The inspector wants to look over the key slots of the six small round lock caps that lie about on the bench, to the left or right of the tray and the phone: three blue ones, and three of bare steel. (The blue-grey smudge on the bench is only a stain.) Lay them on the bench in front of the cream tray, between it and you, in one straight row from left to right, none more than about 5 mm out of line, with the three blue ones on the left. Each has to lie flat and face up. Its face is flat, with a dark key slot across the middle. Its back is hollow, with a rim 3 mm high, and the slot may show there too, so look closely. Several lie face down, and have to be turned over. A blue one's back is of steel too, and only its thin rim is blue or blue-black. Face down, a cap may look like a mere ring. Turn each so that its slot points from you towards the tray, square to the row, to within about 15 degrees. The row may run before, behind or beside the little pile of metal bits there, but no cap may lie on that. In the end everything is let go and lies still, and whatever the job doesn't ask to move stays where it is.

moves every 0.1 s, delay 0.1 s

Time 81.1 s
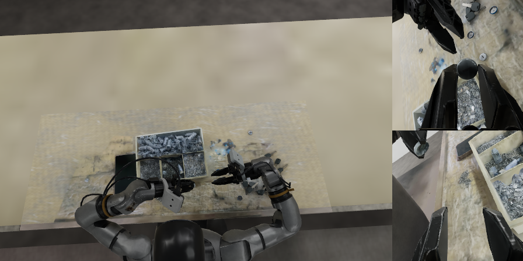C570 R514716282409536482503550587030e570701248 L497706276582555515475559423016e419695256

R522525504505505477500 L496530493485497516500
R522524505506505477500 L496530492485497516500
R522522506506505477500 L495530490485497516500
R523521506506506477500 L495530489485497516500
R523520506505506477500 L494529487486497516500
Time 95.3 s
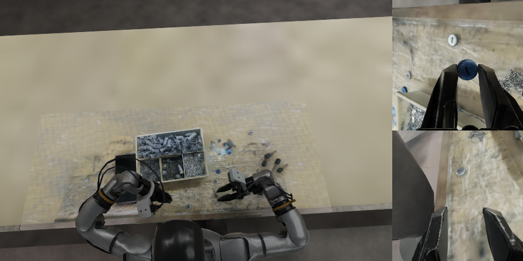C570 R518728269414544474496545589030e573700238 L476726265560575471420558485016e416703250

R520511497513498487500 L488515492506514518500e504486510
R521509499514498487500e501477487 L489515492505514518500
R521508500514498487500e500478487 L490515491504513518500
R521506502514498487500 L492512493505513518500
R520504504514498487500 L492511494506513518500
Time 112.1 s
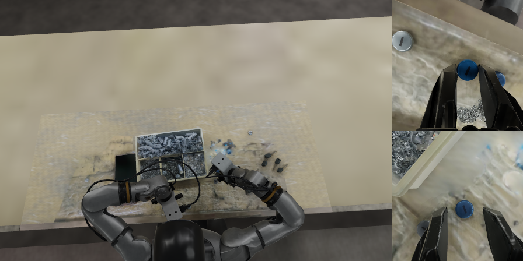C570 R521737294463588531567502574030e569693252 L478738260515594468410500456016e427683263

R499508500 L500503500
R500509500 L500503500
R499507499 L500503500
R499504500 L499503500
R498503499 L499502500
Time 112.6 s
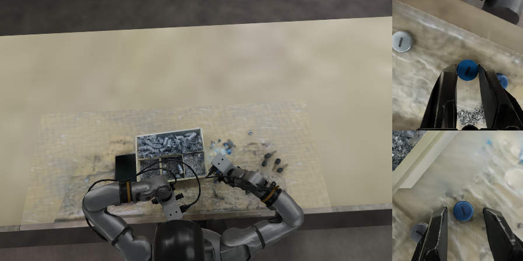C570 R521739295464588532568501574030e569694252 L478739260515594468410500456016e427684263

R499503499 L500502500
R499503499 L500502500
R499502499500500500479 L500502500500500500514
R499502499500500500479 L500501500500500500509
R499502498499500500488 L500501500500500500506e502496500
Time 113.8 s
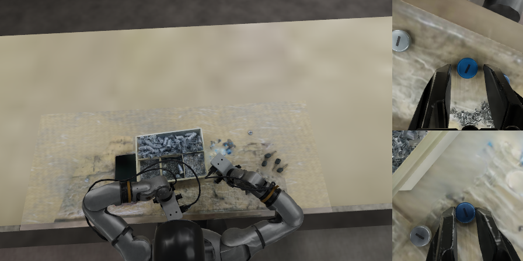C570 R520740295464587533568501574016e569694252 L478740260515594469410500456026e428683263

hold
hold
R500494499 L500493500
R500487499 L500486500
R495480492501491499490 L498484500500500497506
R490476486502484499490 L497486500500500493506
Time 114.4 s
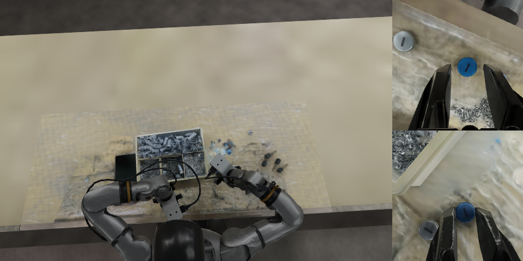C570 R520738293463588529566503575016e568693253 L478737260515594469410500456026e427682262

R484478481503478499490 L496488500501500491500
R482481481503477499490 L496488499501501490500
R479485482503477499490 L495489499500501490500
R477488483504477499490 L495489499500501490500
R477492483503477499490 L495490500500501490500
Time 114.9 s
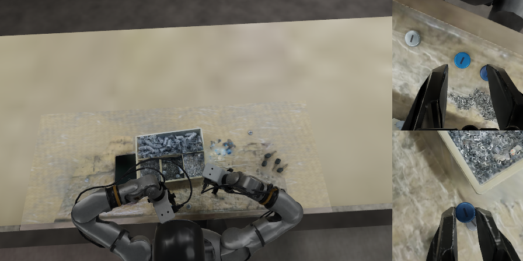C570 R510730282455588513534504594016e566690256 L475732260529591470412514455031e421682254

R478495483503477499490 L495490500501501490500
R478498485503478499490e488495516 L494490500501500490500
R477499486503478499490e487494516 L493489500501500490500
R477501486502477500490 L493490499500500490500
R477502486502477500490 L494490499500501490500
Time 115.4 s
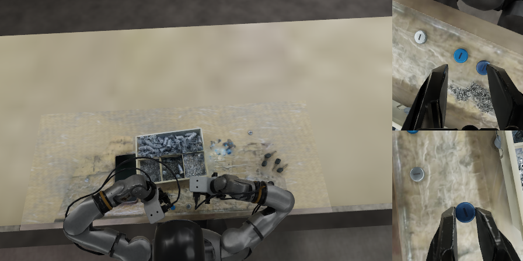C570 R501729274455589498502503600016e561690263 L473728261542586471415526455031e417683248

R479502490503477501490 L494491499500501489500
R479502491503477501490 L493491500500501489500
R481503493504477501490 L493491500501500489500
R482502493504477501490 L493490500501500490500
R483502494503477502490 L493491500500500490500
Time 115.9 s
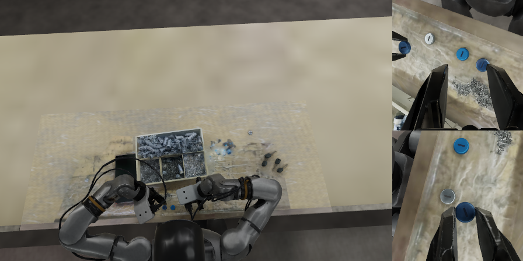C570 R493732266459589481466504594016e554691270 L470724261554579472420540456031e414684242

R484503495503476502490 L493491499500500490500
R486503496503476502490 L493492499500500489500
R487503497503476502490 L493492499500500489500
R489502497503476502490 L493493500500500489500
R490501498503476503490 L493493500500499490500
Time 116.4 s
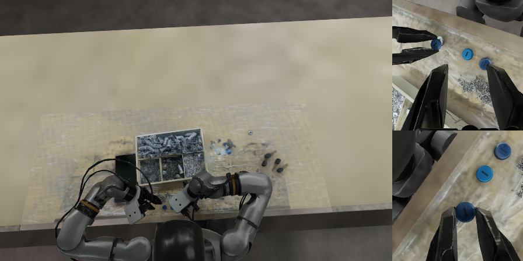C570 R487734261469588465432505573016e546692274 L466720261567569473427553456031e413685238

R492501499503476503490 L494493500500499490500
R493501500503475503490 L494493500500500490500
R494500501503475502490 L494493500500500489500
R495499502502475502490 L494493500500499489500
R497501503502484502490 L496494499500499491500
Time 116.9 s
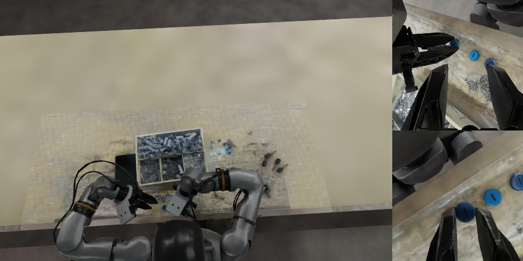C570 R485735259481587455412504547016e541693277 L464717261576560473435563457031e413686237

R498504504503492502490 L497495499500499493500
R499506504503497502490 L497496500500499494500
R498505503503498502490e499492500 L497497500499499494500
R497502503502499502490e499490500 L498498500499499496500
R497499502
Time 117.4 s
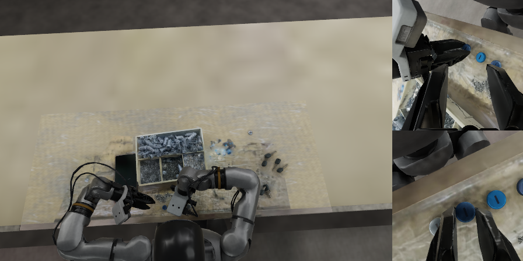C570 R485738260485588455408504538016e539694277 L463716261581552474442569457031e413687236

R497498501
R497497502502499502490
R497496502502499502490
R497496502502499502490
R497497502
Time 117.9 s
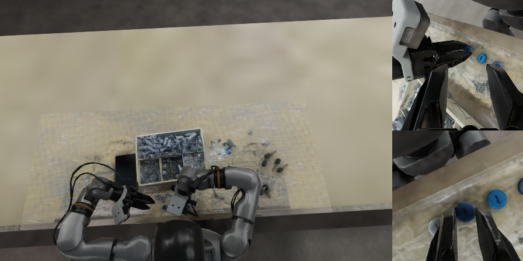C570 R485738260485588454407504538016e539693277 L463715261582551474443569456031e412687236

R498498501
R499498501
hold
hold
hold
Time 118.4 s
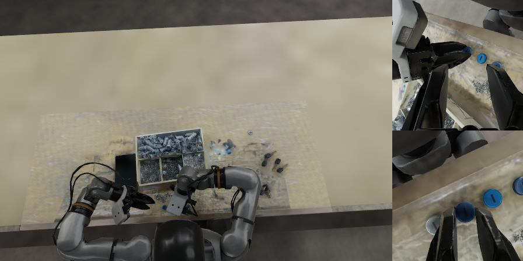C570 R485737261484588455407502538016e539692277 L463715261582551474443569456031e412687236

hold
R501503500500499500490
R502506500500497500490
R502507501
R502506501
R501505500
R501505499e499495500
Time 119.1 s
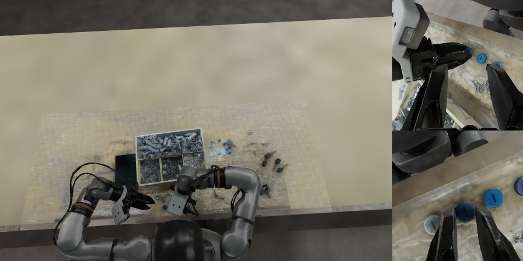C570 R485738261484588455406501535016e539693277 L463715261582551474443569456031e412687236

R501505499e499494500
R501504499
R501504499
R501504500
R501504499
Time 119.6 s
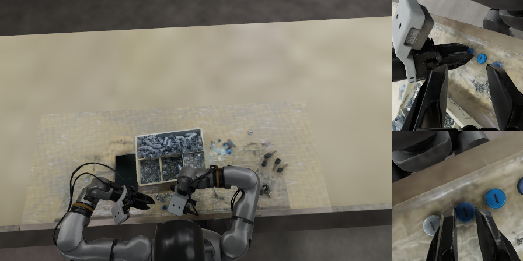C570 R485740261485588455406502535016e538691278 L463715261582551474443569456031e412687236

R501504499
R501505499
R501505500
R501506500e500497500
R500500500500500500490
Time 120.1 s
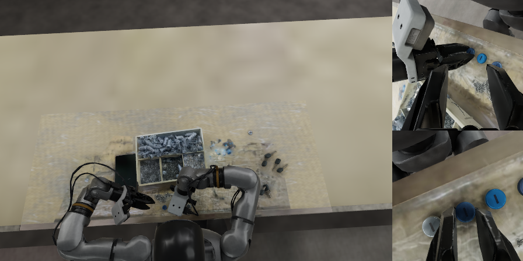C570 R485740261485588455406501534016e538691278 L463715261582551474443569456031e412687236

R500500500500500500490
hold
hold
R501501499500500499514
R501501500500500499509
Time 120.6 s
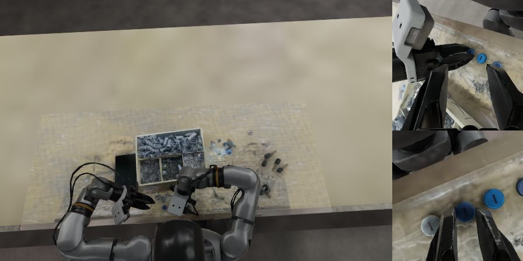C570 R484740261484588455406500534019e538690278 L463715261582551474443569456031e412687236

R501501500500500499506e501505500
hold
hold
hold
hold
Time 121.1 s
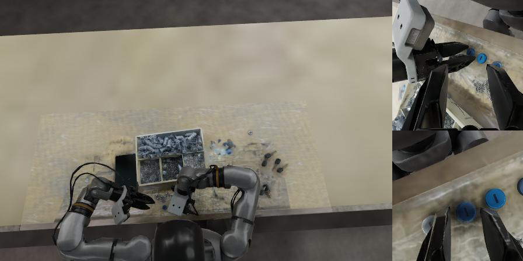C570 R485740261485588455406501534025e538691278 L463715261582551474443569456031e412687236

hold
hold
hold
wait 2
R500493499
R500486500
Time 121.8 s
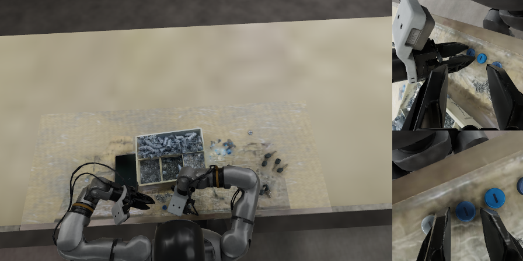C570 R484739261485588456406501534025e540690277 L463715261582551474443569456031e412687236

R508476506499509501506
R515471512499518502506
R521471516499523502500
R521473516499522502500
R523477520499522503500
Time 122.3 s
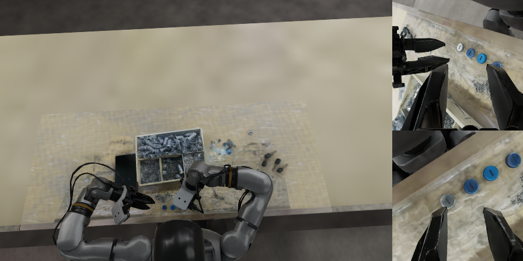C570 R490730266475588460415500553031e548685273 L463715261582551474443569456031e412687236

R524479522499522503500
R525483524498523503500
R526486525498523502500
R517492517499515502500
R517494519499515502500
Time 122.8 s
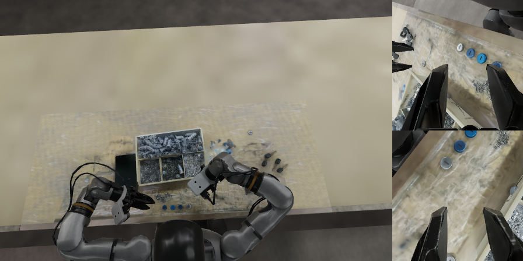C570 R502722276460587471438498578031e559682264 L463715261582551474443569456031e412687236

R522494523499518502500
R518494520499515502500
R519496521500515502500
R522497525500518502500
R519498521500515502500
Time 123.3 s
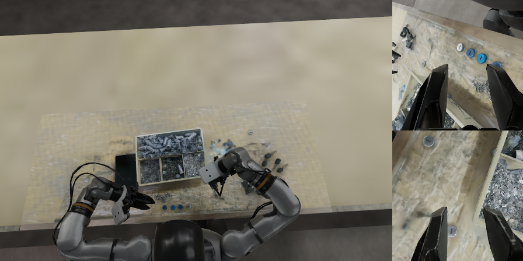C570 R510720284453586480457497590031e563681259 L463715261582551474443569456031e412687236

R520499522500516502500
R524500525499519502500
R521500521499516502500
R521502523500517502500
R525503527500519502500
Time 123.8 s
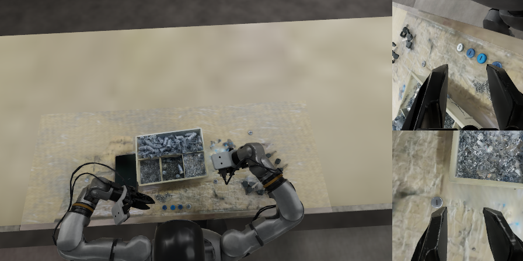C570 R519720294449585492480497598031e565682256 L463715261582551474443569456031e412687236

R521502522500516502500
R521503523500517502500
R524505526500520502500
R520504522500516501500
R521505522500517502500
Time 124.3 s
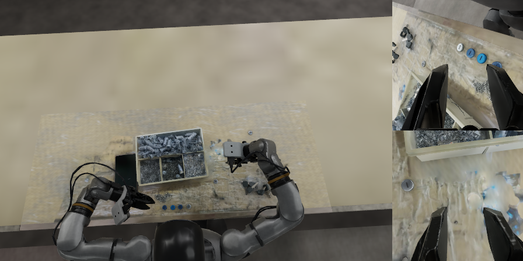C570 R528722304447584505505497600031e565683256 L463715261582551474443569456031e412687236

R524507526500520502500
R528509531500525502500
R529509531500526502500
R529510530500526502500
R529510529500526502500
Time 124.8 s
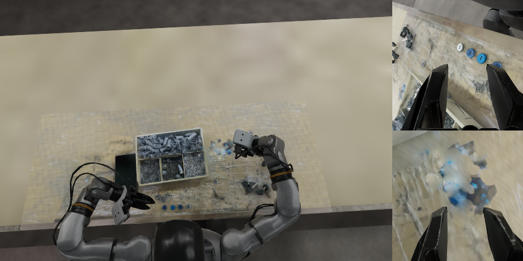C570 R537726315449583521534498594031e564685259 L463715261582551474443569456031e412687236

R528510527500526501500
R527510526500527501500
R525510524500526502500
R522509521500524502500
R517505515501518501500
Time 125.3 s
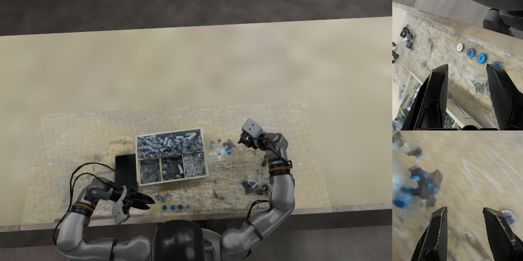C570 R547731326458583538566499575031e561688263 L463715261582551474443569456031e412687236

R515504512501516501500
R513504510500515501500
R512504510500514501500
R511502508500512500500
R510501508501512500500
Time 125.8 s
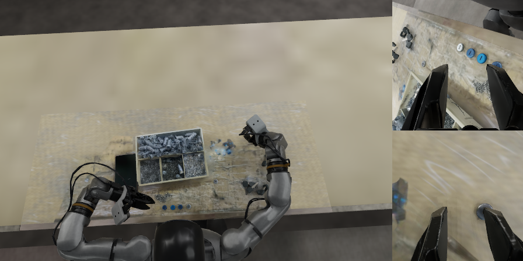C570 R551734331467582546581500559031e560690265 L463715261582551474443569456031e412687236

R510502507501513501500
R509502507501513501500
R509502507500513501500
R507501505500509500500
R506499503500506500500
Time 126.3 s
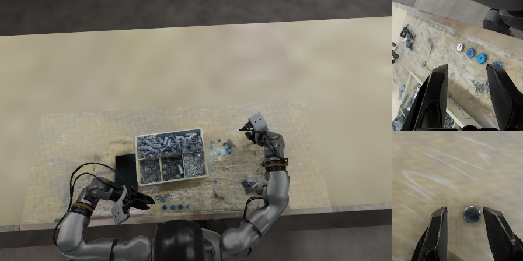C570 R553736334473582551589501546031e559691266 L463715261582551474443569456031e412687236

R504497502
R504497501
R503497501
R503497501
R503497501
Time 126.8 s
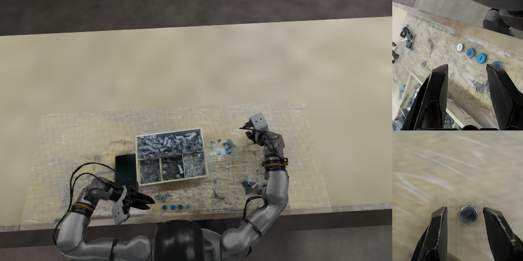C570 R554735334475582552590501543031e558691266 L463715261582551474443569456031e412687236

R502498500
R502500500
hold
hold
hold
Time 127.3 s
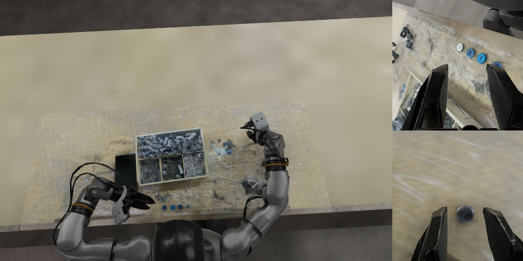C570 R555735334475582552591501542031e558691266 L463715261582551474443569456031e412687236

hold
R500505499
R501508499
R500510499
R500508500
R499506500
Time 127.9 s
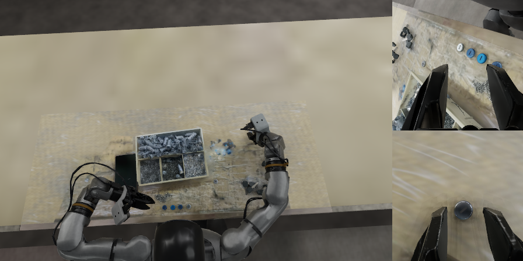C570 R555738334476582552591500542031e559692266 L463715261582551474443569456031e412687236

R498506501
R498507501
R498505500
R500504500
R499504499
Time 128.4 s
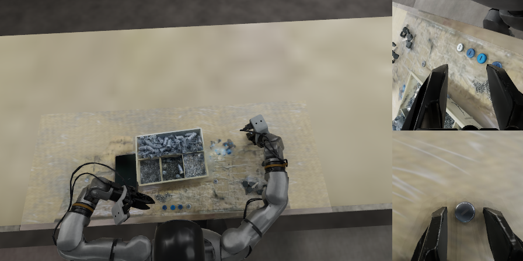C570 R555739334475581553591500542031e559693266 L463715261582551474443569456031e412687236

R500504499
R500504498
R500504498499500500479
R500504498499500500479
R500504498499500500488
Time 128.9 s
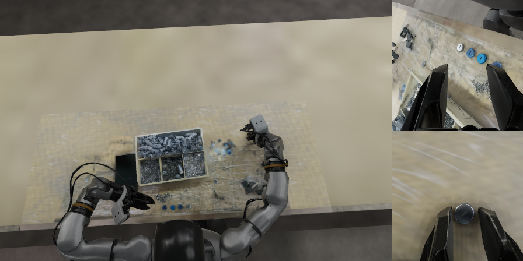C570 R555739335475581553591500542016e559693266 L463715261582551474443569456031e412687236

R500504498499500500494
R500504498499500500494
R500504498498500500494
R500504498
R500504497
R499504497
R499504497
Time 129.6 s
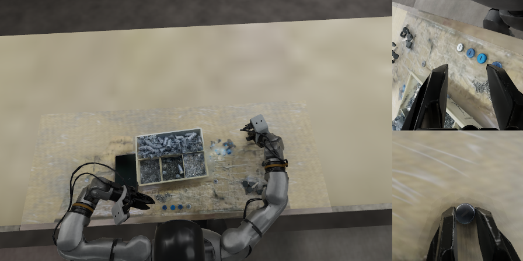C570 R555739335475581554591500542016e559693265 L463715261582551474443569456031e412687236

R500504497
R500504497
R500503497
R500503497
R500497497
R500489498
R493486486497492499490
R487482477498484498490
R479483470499479498490
R472486469498477498490
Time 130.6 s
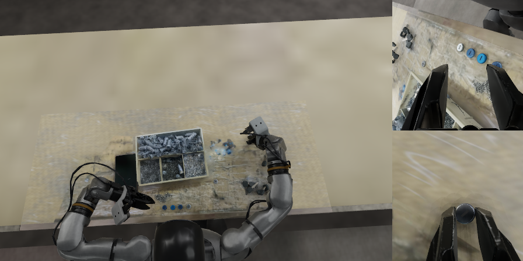C570 R552736327470584545584501554016e562689262 L463715261582551474443569456031e412687236

R478490479499483499490
R479491478500484499490
R477489476501483500490
R479490478501485500490
R475491477502484501490
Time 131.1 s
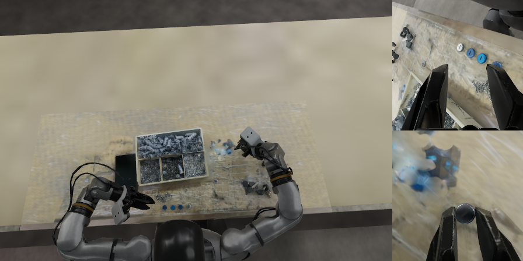C570 R543734315462587532568503573016e566686255 L463715261582551474443569456031e412687236

R474491474502483501490
R475491477502484501490
R473491476503484502490
R474492474503484502490
R475492475503485502490
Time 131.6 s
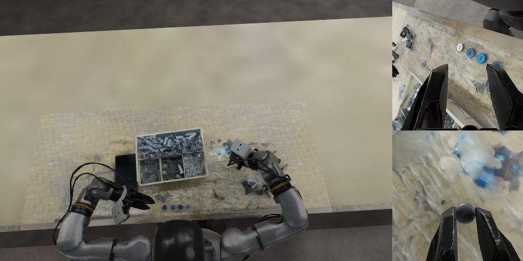C570 R534733302456587522550504586016e568683250 L463715261582551474443569456031e412687236

R474494475503484502490
R474494473503483502490
R476495475503485502490
R475496474503484503490
R475497471503483504490
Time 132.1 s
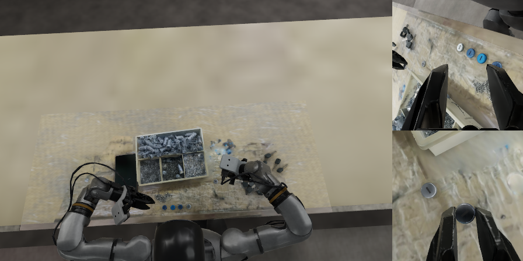C570 R525732291451586512531504595016e569681246 L463715261582551474443569456031e412687236

R478497475503485504490
R478497474503484504490
R477499471503482504490
R481499475503485504490
R482501475503485504490
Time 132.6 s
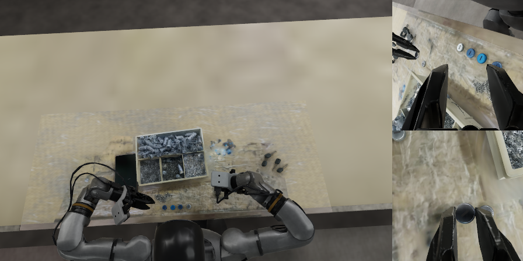C570 R516733277445583500507504600016e570680243 L463715261582551474443569456031e412687236

R484502474502484504490
R486502476502485504490
R489502480501487504490
R491502482501489504490
R492502483500490504490
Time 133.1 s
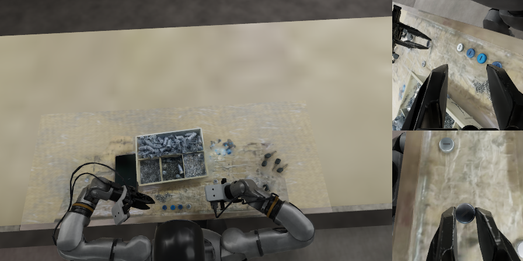C570 R510734267442580489485502599016e570681243 L463715261582551474443569456031e412687236

R493501485500491504490
R495500488500492503490
R495500491500494503490
R497503495501496502490
R498506497
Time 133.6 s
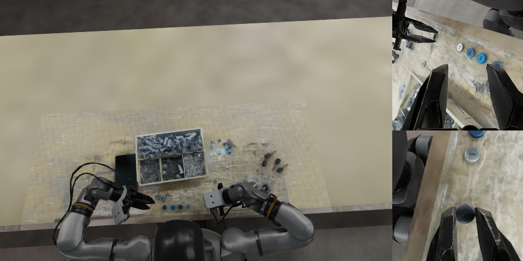C570 R508735262440578483475502597016e570682243 L463715261582551474443569456031e412687236

R498507499e502509501
R498506499e502509501
R498501503
R499497506504499501490
R499498503
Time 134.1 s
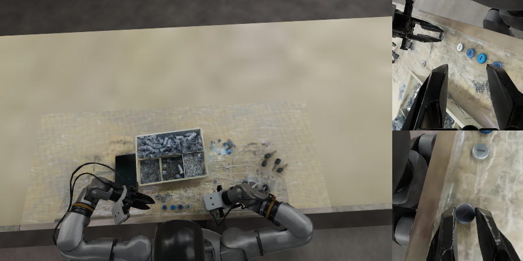C570 R508738261440578482474503597016e571684243 L463715261582551474443569456031e412687236

R499498502
R498498501
R499498501
hold
hold
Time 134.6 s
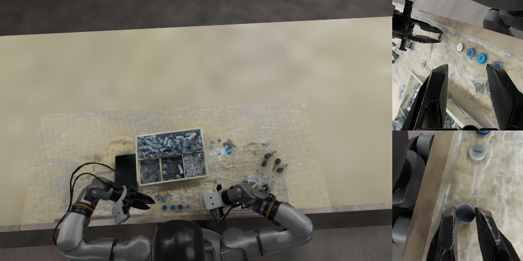C570 R507737262440578483474501597016e571684244 L463715261582551474443569456031e412687236

hold
hold
R499503499
R497506499
R497505499
R499504499
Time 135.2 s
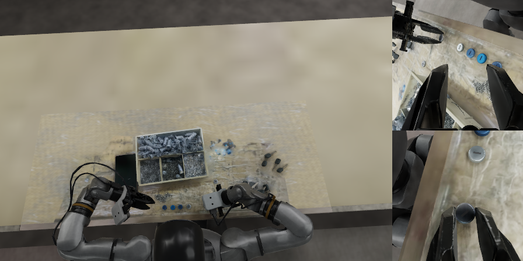C570 R507738262439578483474501597016e571685244 L463715261582551474443569456031e412687236

R500503499
R499503498
R499503498
R500503499
R500503498
